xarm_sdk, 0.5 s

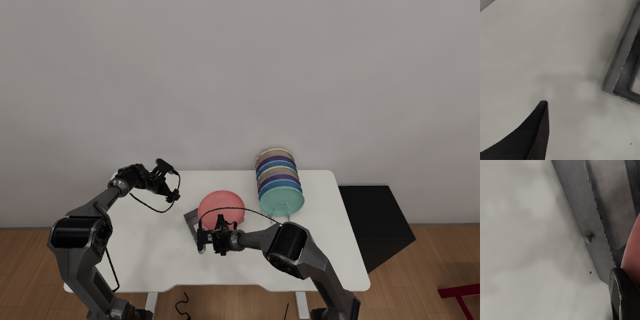R 296 40 121, 50 6 -86, 86 7 50, 4. L 424 254 231, 34 -20 -92, -59 -81 -4, 100. Camera -96 -31 1005, 66 0 -75, -1 -100 0
right.set_servo_cartesian([296.4, 40.4, 120.6, 149.8, -0.6, 95.3])
right.set_gripper_position(37)
left.set_servo_cartesian([423.9, 254.5, 231.3, -177.6, -23.0, -37.1])
left.set_gripper_position(850)

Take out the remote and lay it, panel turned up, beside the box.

right.set_servo_cartesian([252.5, -21.2, 130.6, 150.6, -0.5, 93.1])
right.set_gripper_position(0)
left.set_servo_cartesian([414.7, 196.5, 216.6, -178.5, -22.2, -44.3])
